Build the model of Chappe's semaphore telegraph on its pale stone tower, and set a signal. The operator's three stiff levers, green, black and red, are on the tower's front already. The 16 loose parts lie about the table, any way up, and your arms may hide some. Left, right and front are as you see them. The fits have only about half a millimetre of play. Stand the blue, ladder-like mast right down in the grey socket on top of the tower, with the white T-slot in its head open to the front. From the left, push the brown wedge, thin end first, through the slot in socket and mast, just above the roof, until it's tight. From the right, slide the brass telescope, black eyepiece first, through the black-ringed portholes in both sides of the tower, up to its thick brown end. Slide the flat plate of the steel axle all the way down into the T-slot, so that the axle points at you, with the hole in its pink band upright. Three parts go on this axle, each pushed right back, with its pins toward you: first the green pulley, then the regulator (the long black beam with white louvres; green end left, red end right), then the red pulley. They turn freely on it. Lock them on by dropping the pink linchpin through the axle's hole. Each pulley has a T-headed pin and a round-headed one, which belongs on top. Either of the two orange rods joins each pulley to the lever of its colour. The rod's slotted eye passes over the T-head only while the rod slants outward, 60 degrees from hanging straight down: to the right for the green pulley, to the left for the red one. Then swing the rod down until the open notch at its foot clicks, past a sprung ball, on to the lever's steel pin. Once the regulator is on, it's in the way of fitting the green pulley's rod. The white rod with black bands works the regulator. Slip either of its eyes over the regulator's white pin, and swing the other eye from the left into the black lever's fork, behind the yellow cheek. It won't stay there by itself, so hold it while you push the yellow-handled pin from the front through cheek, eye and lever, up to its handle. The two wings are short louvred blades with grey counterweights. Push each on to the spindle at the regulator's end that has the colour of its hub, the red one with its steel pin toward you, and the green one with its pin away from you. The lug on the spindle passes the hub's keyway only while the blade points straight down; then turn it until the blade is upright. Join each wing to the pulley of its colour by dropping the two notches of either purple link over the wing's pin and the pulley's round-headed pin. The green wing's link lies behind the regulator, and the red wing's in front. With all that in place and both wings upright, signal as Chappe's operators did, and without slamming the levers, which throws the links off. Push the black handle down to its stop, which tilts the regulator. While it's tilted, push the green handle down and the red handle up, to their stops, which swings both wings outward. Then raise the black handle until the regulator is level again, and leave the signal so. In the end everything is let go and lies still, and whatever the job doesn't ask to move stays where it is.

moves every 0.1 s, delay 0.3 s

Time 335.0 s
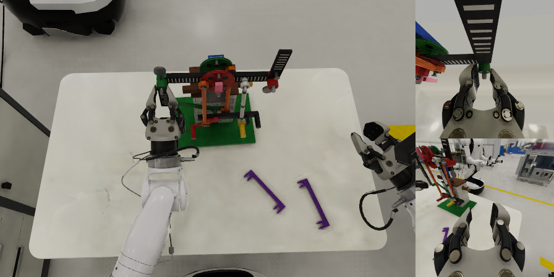C567 R586663321445502584583498555039e648613212 L474648342497452588400499496023e446685214

L502500500501500512490
L502501501500500512490
L502500500500501512490
L502499500500501512490
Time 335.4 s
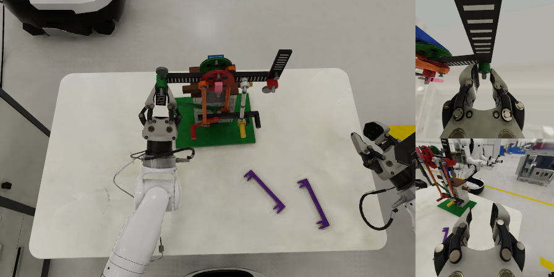C567 R586663321445502584583498555039e648613212 L474648342504452587401485496023e441684215

L502499499500500514490
L502500499500500516490
L502500500500500518490
L502499500500500519490e483494501
